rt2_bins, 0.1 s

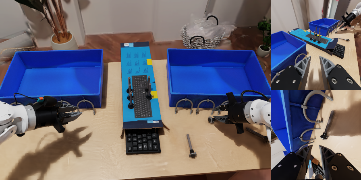R 533 -311 77, 47 43 -77, -74 -28 -61, 23. L 500 200 150, 50 -69 -52, -81 -59 0, 22. Camera 81 -5 796, 62 0 -78, 0 -100 0

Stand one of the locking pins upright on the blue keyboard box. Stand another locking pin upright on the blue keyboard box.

0 127 124 126 132 134 126 185 128 128 128 128 128 128 185
